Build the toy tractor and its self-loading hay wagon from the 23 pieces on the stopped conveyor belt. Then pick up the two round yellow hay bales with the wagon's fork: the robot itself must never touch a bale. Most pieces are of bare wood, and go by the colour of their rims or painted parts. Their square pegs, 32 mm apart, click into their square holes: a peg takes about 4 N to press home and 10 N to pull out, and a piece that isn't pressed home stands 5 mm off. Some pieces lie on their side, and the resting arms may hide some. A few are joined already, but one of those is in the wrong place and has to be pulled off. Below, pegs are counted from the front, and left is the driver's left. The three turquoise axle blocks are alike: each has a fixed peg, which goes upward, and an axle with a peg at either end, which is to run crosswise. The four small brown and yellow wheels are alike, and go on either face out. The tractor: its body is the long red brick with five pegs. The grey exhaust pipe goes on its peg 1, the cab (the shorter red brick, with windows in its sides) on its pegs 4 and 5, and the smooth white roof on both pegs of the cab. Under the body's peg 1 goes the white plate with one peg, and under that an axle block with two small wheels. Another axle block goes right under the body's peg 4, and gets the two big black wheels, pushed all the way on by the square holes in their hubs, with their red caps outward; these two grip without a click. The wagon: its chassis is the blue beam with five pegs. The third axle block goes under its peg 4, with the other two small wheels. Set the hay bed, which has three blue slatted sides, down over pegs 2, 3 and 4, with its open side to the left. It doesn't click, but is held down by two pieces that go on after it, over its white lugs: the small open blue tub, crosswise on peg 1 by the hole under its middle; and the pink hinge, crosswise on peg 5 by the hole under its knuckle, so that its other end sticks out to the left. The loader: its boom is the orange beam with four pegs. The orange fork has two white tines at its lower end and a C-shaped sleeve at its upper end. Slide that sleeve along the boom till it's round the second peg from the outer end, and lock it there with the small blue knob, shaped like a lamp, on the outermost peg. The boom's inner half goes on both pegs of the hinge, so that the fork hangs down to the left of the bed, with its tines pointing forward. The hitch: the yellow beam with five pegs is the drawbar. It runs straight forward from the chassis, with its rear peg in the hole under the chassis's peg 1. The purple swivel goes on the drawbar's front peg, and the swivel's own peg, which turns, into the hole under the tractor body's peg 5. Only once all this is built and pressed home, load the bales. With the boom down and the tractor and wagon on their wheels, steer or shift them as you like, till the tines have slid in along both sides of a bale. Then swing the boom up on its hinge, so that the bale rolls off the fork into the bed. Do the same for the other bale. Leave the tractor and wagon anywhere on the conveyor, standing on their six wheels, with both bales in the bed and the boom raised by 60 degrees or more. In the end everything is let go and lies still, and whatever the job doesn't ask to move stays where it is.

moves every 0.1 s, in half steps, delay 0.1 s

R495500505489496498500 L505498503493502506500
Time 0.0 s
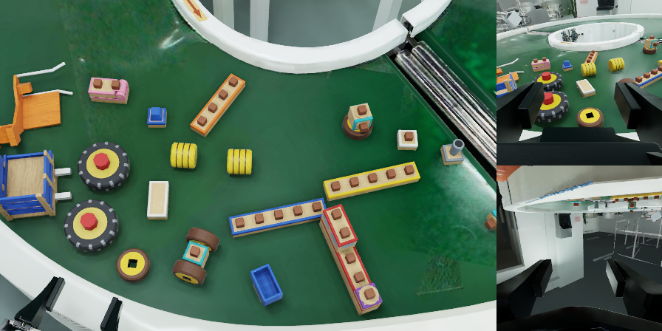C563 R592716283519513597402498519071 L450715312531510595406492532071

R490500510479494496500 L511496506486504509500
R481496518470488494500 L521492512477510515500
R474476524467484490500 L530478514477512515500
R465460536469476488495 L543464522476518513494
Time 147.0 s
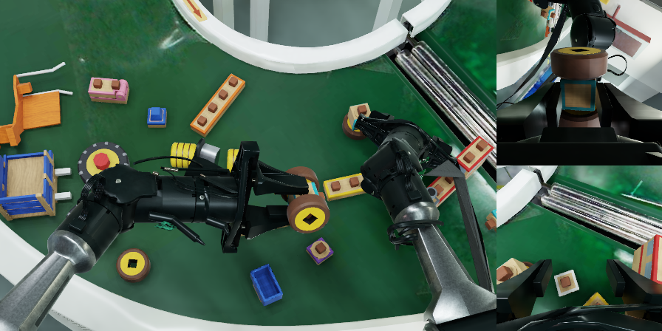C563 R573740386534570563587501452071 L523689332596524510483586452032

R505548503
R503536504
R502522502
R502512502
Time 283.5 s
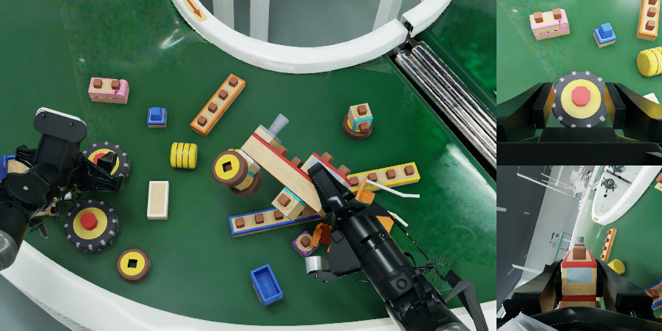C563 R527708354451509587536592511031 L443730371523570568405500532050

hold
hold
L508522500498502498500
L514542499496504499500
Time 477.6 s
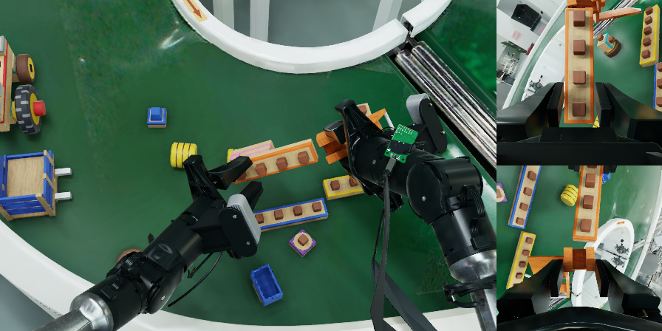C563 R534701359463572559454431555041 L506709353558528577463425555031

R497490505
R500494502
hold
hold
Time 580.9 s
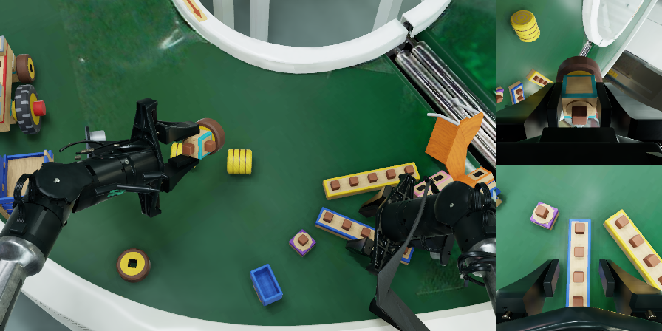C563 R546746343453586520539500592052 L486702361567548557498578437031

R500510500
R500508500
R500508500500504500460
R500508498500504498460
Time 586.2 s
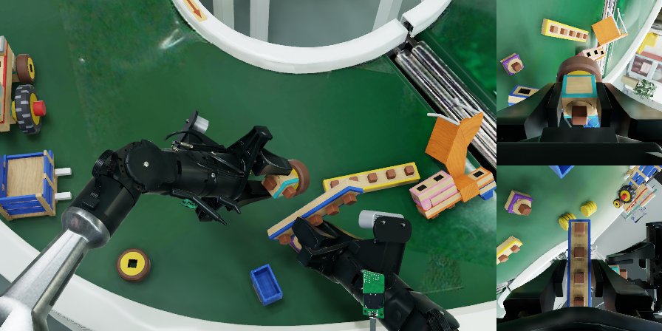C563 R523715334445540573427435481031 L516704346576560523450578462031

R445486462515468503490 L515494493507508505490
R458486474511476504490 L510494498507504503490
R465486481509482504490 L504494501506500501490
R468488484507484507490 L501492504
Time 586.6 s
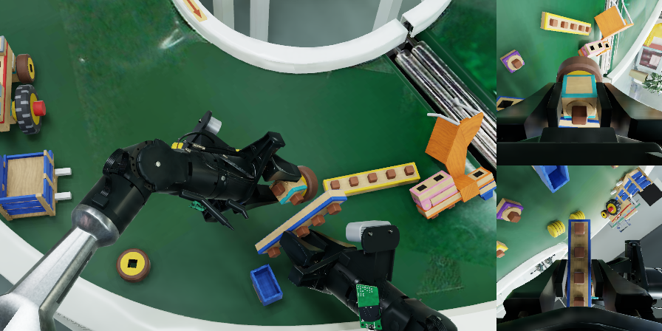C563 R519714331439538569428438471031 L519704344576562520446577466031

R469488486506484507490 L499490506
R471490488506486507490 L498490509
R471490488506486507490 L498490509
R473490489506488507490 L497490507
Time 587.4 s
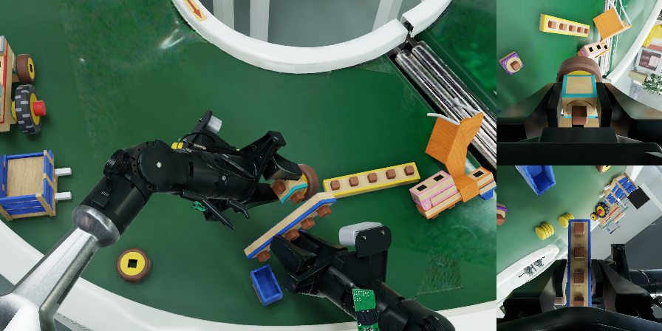C563 R515712329433534566432437464031 L519704345576562521446577467031

hold
hold
hold
hold
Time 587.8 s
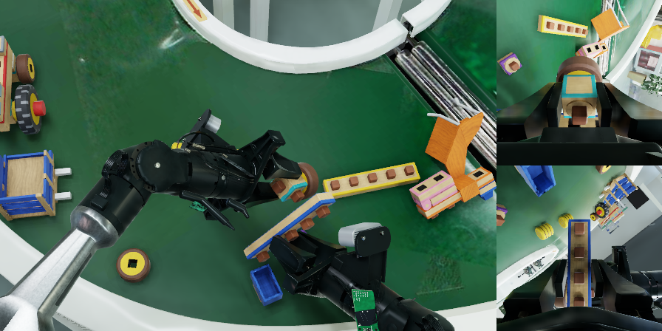C563 R515712329433534566432436464031 L519703345576561522446578467031

hold
R495500507500496498490 L500500500
R493500514500492498490
R490496519500494498490
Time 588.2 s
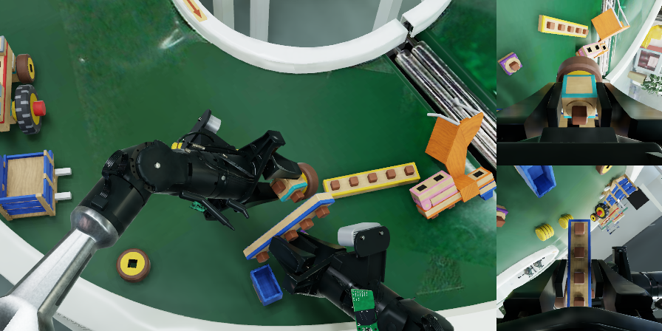C563 R514713329433535565432437463031 L519703345576561522446578467031

R492488520 L502500498
R499486516 L502500498
R508488517 L503500495
R519490521502504502490 L503502493498502500490
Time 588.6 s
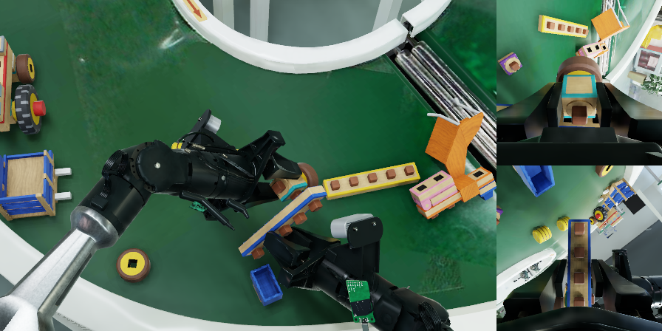C563 R513713331431536563433437462031 L519703345576561522446578467031

R525490523500506502490 L502504489
R528498525500508500490 L504500489498504500490
R527506523498508498490 L505496487
R523502522498508500490 L505498485498506498490
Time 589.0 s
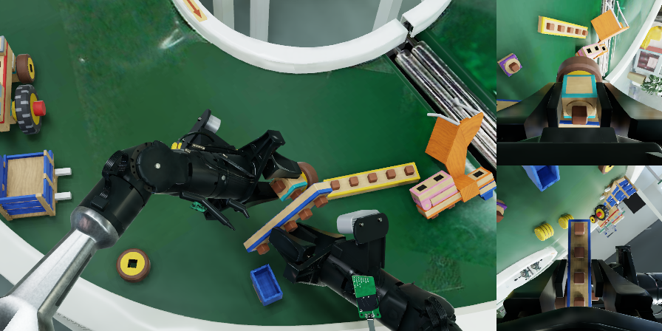C563 R514713332431535563433437461031 L519703345576561523447578467031

R525496523498508500490 L505502483496506501490
R518482519500508502490 L505508483496506503490
R509468514503506504490 L505514483495506503490
R514476518500506502490 L506512480495508503490
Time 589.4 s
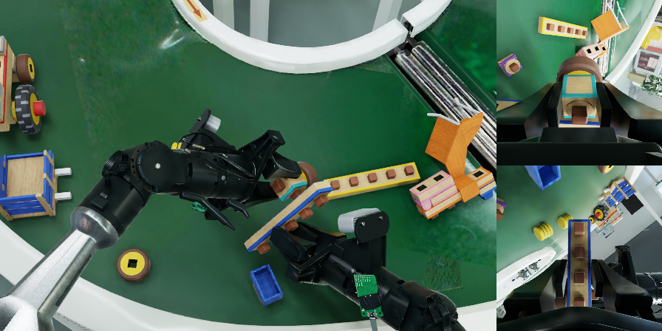C563 R515713332430535562433437460031 L519703346576561523446578467031

R518484519500506500490 L507508476494508501490
R516490517502498498490 L513504473494510501490
R513494516500492498490 L516502468494510499490
R502492512498488500490 L528502449492516500490
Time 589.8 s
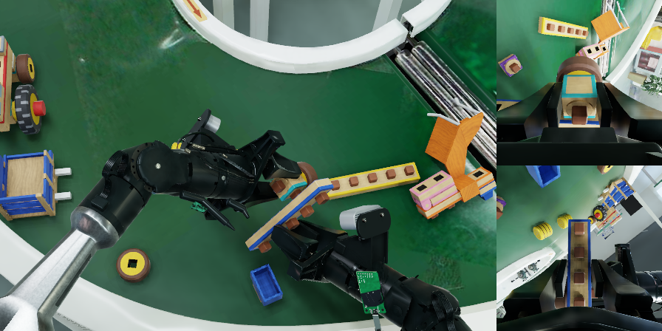C563 R515713333429535561434437459031 L519703345576562522446578468031

R491488508499486504490 L538504435489520498490
R492486510497490505490 L541504424487524499490
R492484512497492507490 L545504419487526499490
R495484513502500500490 L543502420485526499490
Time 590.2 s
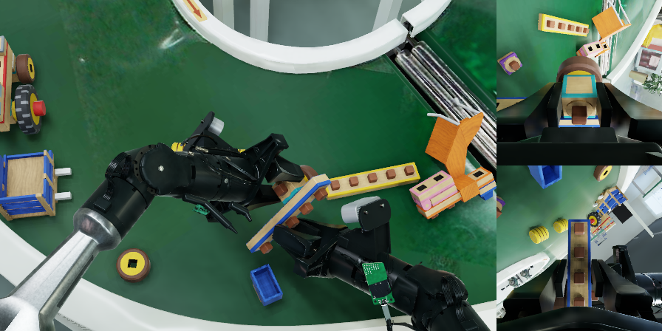C563 R515713333424536554438437454031 L520704345575562522446578468031

R497488515507506494490 L543502420487526499490
R497488515505508497490 L542502418487526499490
R495486513506508499490 L542502418487526499490
R496488509504506501490 L532502436489520498490
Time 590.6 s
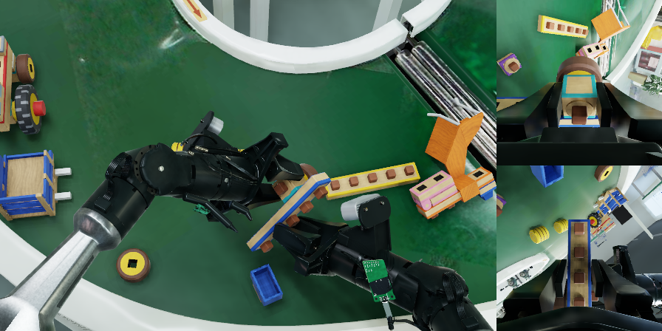C563 R515713333424536554437437454031 L520704345575562523446578468031

R496488509 L525500452489516498490
R497490507500504502490 L519500463491512498490
R497490507 L514498470493510497490
R497490507 L514498470493510497490
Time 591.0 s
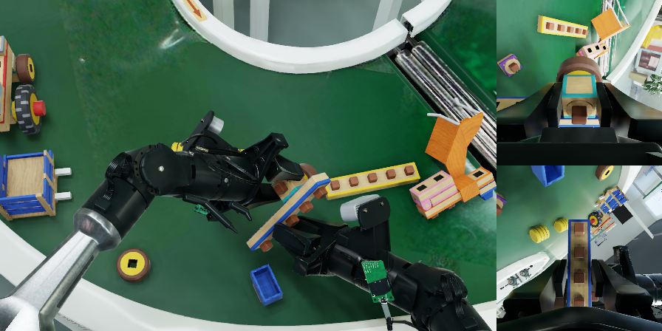C563 R515713333424536555437438454031 L519704345575562523446578469031

R499490504 L510498478493506497490
R499490504 L507498484493504497490
R501492504 L503498487494504499490
R501492504500502502490 L502498491496504499490
R500492502 L499496496496502499490
R500492502 L496496501498500498490
R500494500 L495496503
R500494500 L496496503
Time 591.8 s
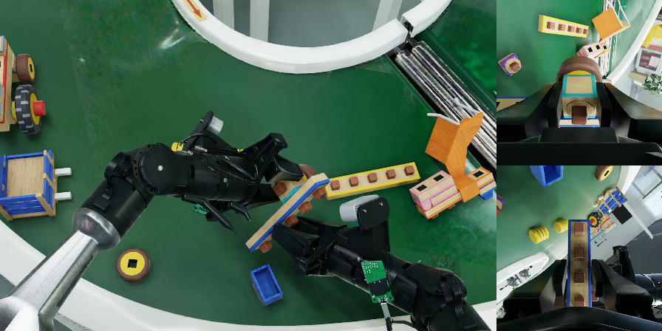C563 R515713333424536554437437454031 L519704345575562522446578468031

R500494500 L498496500
R500494502 L498496500
R500494502 L500496500
R502494502 L500496502
R502494502 L500496502
R502496502
R502496502
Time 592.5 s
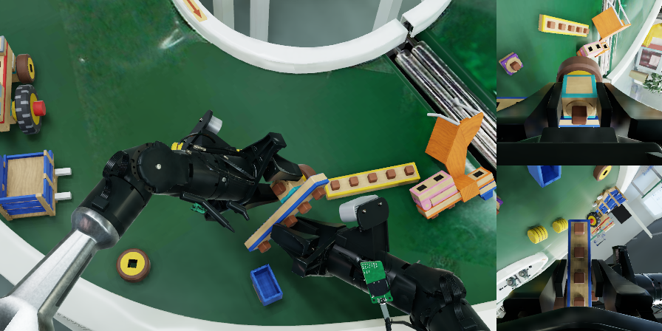C563 R514713333424535554438437454031 L519703345576562522445578469031

R502498502
hold
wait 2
L500502500500498500521
L500502500500498500521
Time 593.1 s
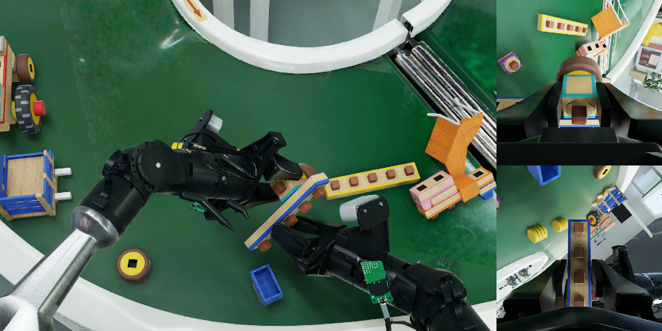C563 R514712333424535555438437454031 L519703345576561521446578468033

L500502502500498500517
hold
hold
hold
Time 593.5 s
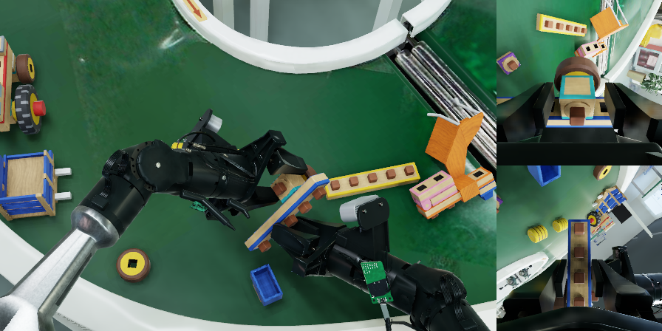C563 R514712333424535555438437454031 L519703345576561522447578468050

L498504498
L498504498
L498504498
hold
hold
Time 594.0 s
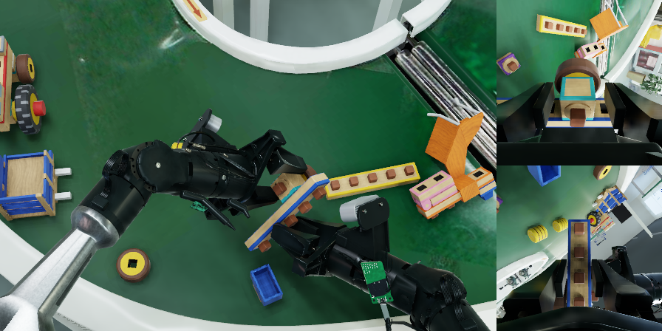C563 R514712333424535555437437454031 L519703345576561522447578467050

hold
hold
L480484494
L463470489
R500506498496500501490 L447472482506504507500
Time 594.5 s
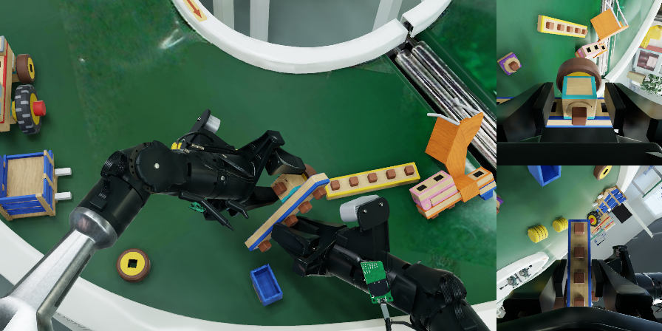C563 R514712333424535555437437454031 L518702345576561523447578468050

R499510496493498506490 L440482476509510512500
R498524490486496513490 L429512472518518527500
R497538484479494519490 L421534471526524537500
R497542484476494523490 L409560474530528547509
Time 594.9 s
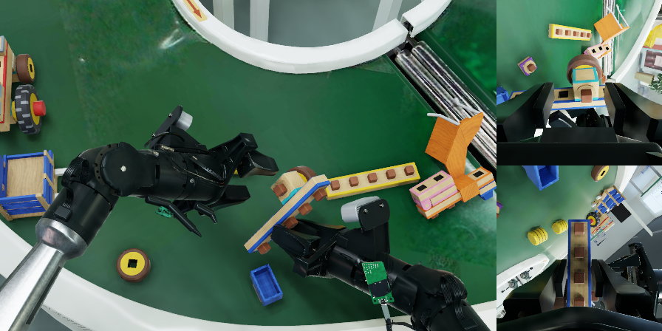C563 R514714332423535553440433456031 L507699343572565525439576476050

R497540486477494525490 L401574477531530553509
R498524490484496522490 L396588479528532556510
R498512492491498516490 L393596477526534556507
R499504494496498511490 L395602477522538557509
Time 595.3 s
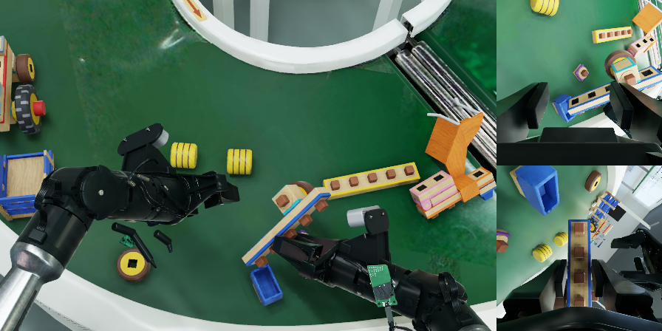C563 R514720330419533549447423464031 L491709338556578527419559500063

R497500496497496507490 L395604477520542557506
R497500496499496506490 L400600480518544556500
R497500496501496504490 L404596479515546554500
R497500496501496504490 L421582484512542547500
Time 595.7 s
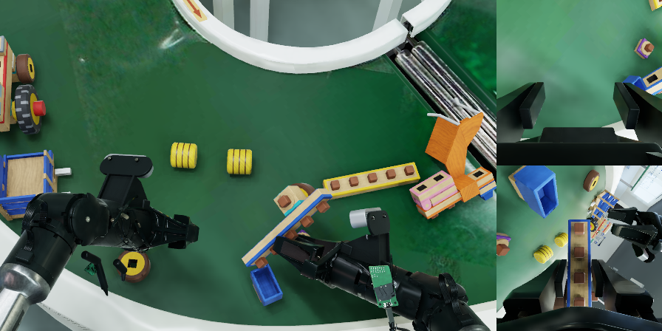C563 R514720330419532549449421466031 L474724333538589526409532526069

R497500496 L436568487508536539500
L453550491504528530500
L462542494501522524500
L473530497499514516500
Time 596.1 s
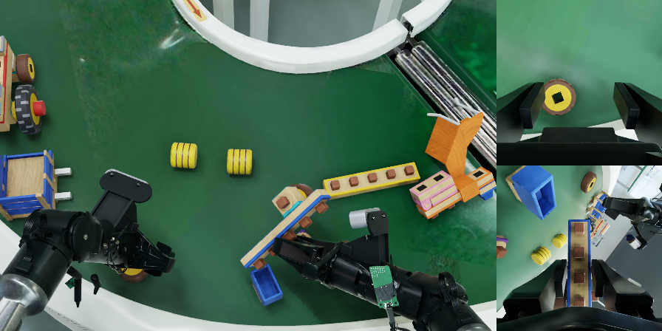C563 R514720330417530547450421464031 L465732330527593524411514544069

L481522498499508513500
L485518499498504509500
L488518500498502509500
L488518500496502509500
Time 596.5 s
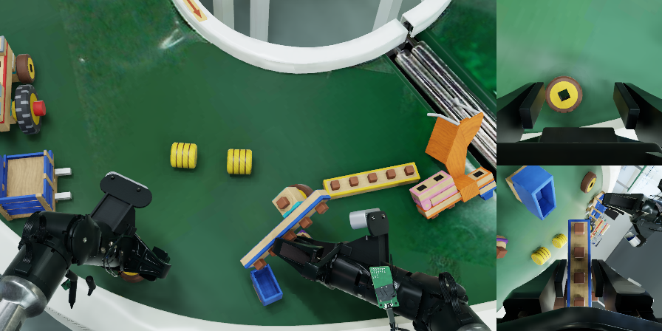C563 R514720330417530547451421464031 L464733330525594524413511547069

L490518500495502507500
L492516500495502505500
L496512499
L496508499
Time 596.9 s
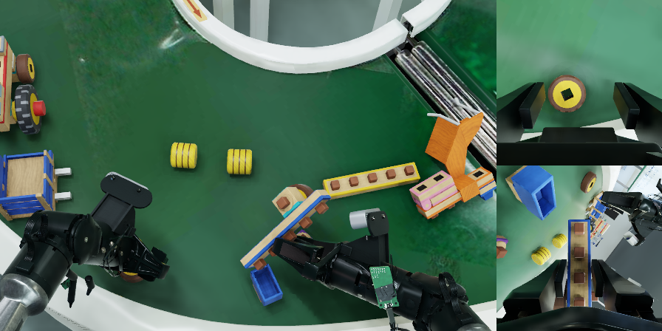C563 R514720330417530547451421464031 L463735330524594524413510548069

L498504498
hold
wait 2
L495504497501504504500
L491508496501506506500
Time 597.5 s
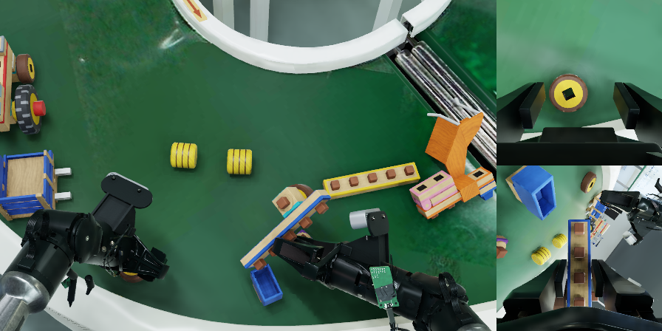C563 R514720330417530547451421464031 L462735330523595523413509548069

L484516493502512510500
L480520492501518514500
L480520494503518514500
L481518498502516512500
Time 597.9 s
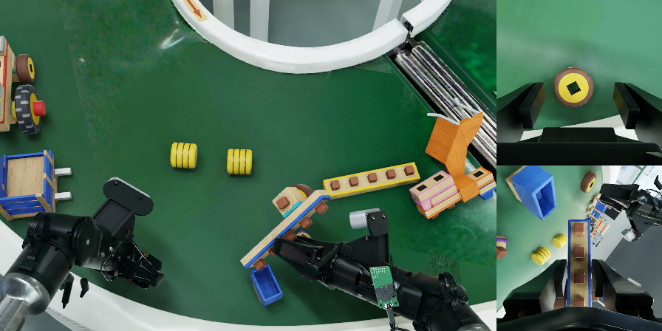C563 R514720330417530547451421464031 L460738329519596521416505554069

L485530497502510508500
L489544498499504506500
L496548499
L498544502
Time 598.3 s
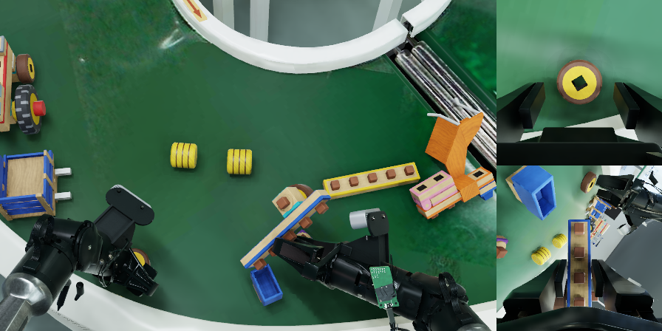C563 R514720330417530547451421464031 L458743328516597520419501559069

L504526507
L508512511506502499500
L508504509
L507502503
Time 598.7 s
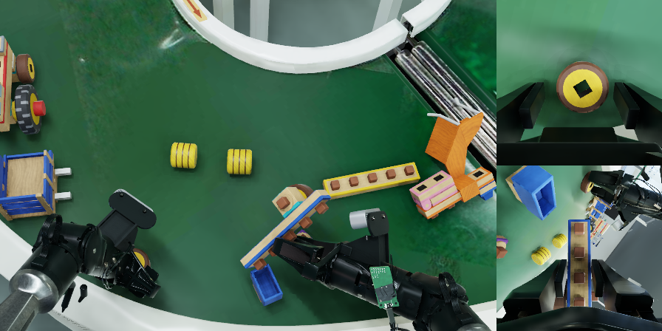C563 R514720330417530547451421464031 L457747329515597521419500559069

L506500499
L506500499
L506500499500500498460
L506500499500500498460
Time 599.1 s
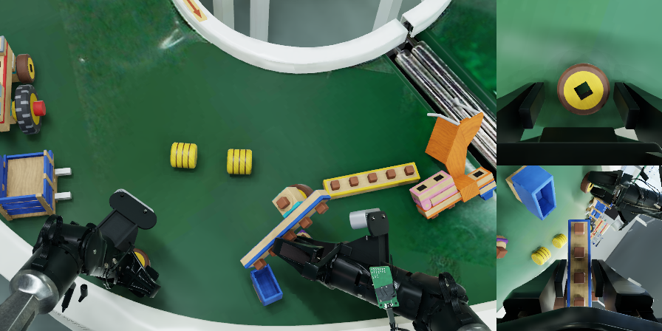C563 R514720330417530547451421464031 L458748329515597521419500559062

L506500499500500498460
L504500499500500500460
L502500500500500500460
L500500500500500500460
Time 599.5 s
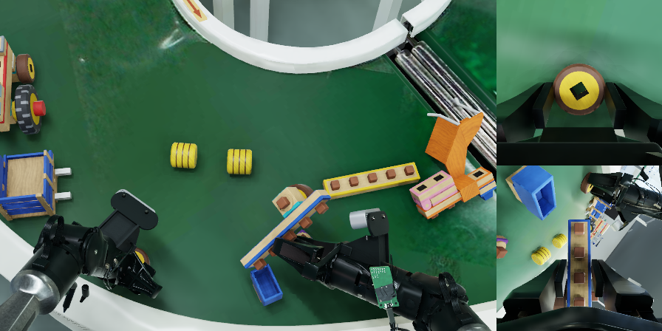C563 R514720330417530547451421464031 L458747329516596521420500560051

L498482502
L496462503
L496450503
L496446503
L496460499
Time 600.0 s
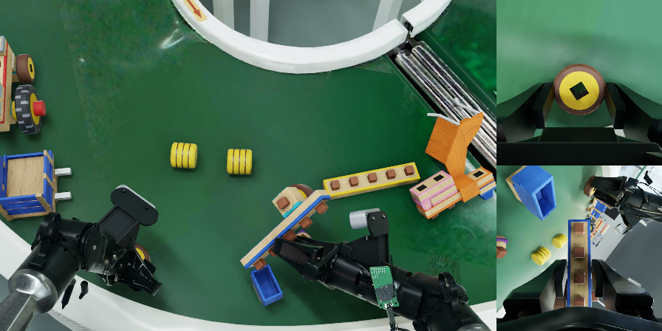C563 R514720330417530547451421464031 L459743329516596521420501560051

L495472497
L495482497
L496486499
L496486501
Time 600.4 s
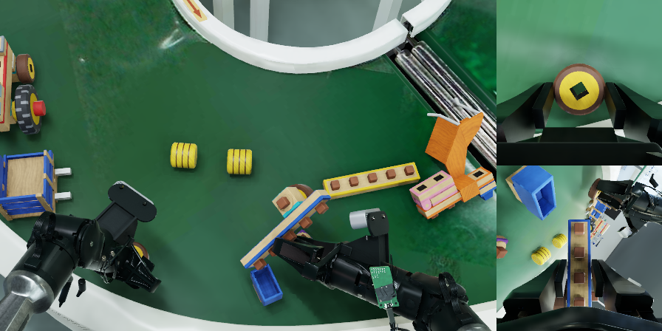C563 R514720330417530547451421464031 L459741329516597520420501559051

L496486501
L498490500
L498496500
hold
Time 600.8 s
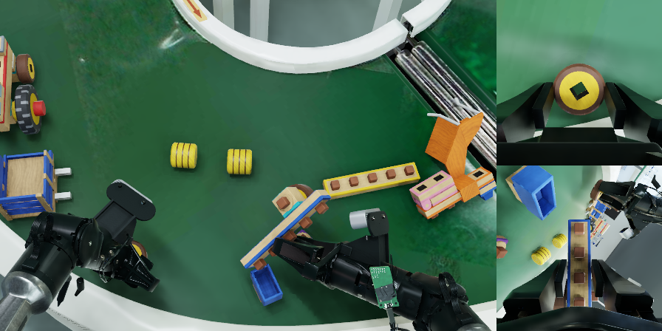C563 R514720330417530547451421464031 L458739329516596521419500559051

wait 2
R500498500 L520484506505508493490
R500494500 L541468512510518488490
R500492502502500502490 L564450515514530481490
R500492502 L579440516518536478490
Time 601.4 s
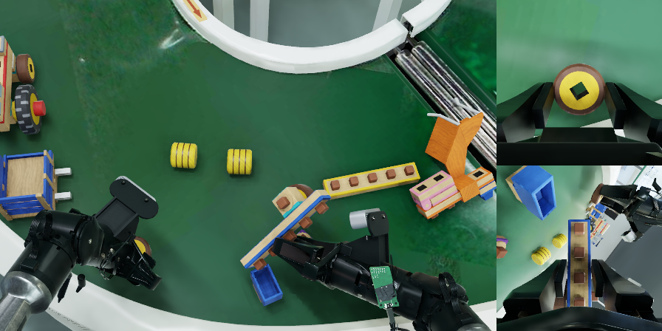C563 R514720330417530547451421464031 L461736330520595523423501564051

R502490500 L587432517523542475490
R502488502 L592426518525544472490
R500486502504500501490 L595420517528546470490
R500484500 L597416517532546469490
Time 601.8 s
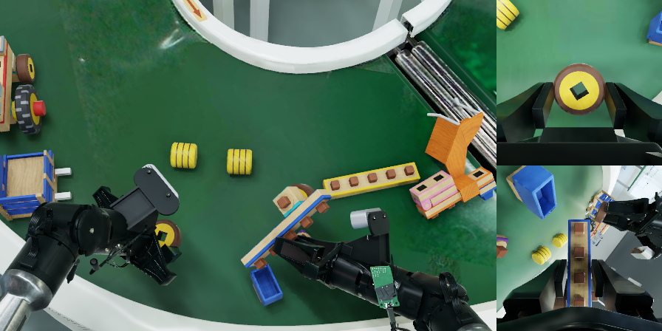C563 R514720330417530548450421465031 L474726333537589527440500580051

R500482500 L599414514535544470490
R500480500506498501490 L599412514537542470490
R500480500506498501490 L599410514538536468490
R500480500506498501490 L597410517538532468490
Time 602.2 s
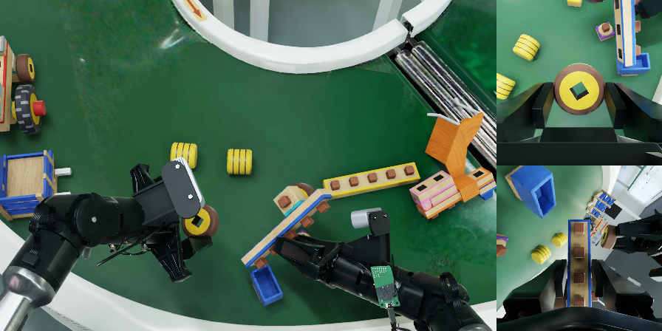C563 R514720330418530548451421464031 L489713335556577529463492593051

R500478500506498501490 L591416514535526470490
R500478500506498501490 L586420511531522471490
R498478500506498501490 L575430507525516472490
R498478500506498501490 L566436505521512475490
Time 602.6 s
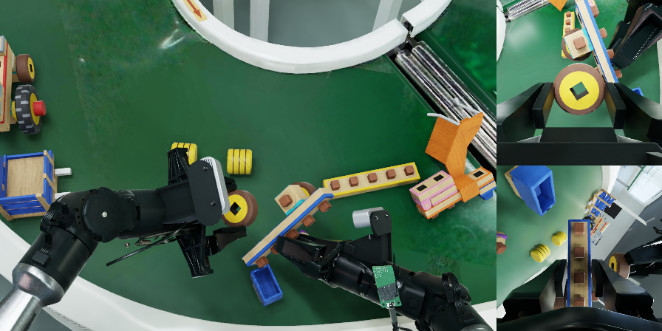C563 R515719330418530548450421464031 L502702335570565530479478595051

R498478500506498501490 L544454507514504481490
R498480500506498501490 L527466511507498484490
R498480500506498501490 L515476511501496487490
R498482500506498501490 L511478512501494487490
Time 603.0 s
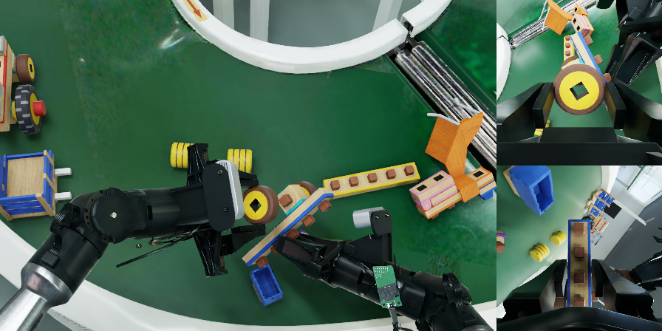C563 R515718330418529548451421463031 L508698334575559530484472595051

R498484502 L511480512501494487490
R498490502 L510480510500496488490
R500496500 L508484509500496492490
R500498500 L503490505
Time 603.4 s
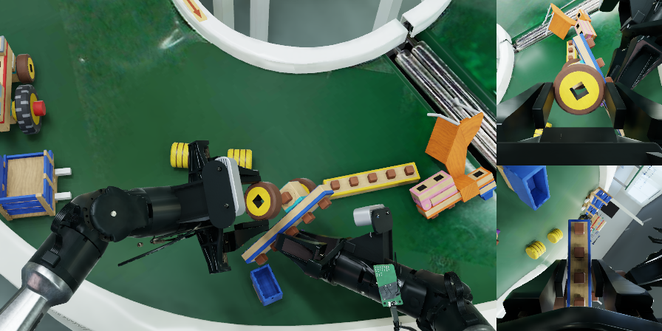C563 R514716330417528548451422461031 L509697335577556531482472594051

L501494504
L500496502
hold
hold
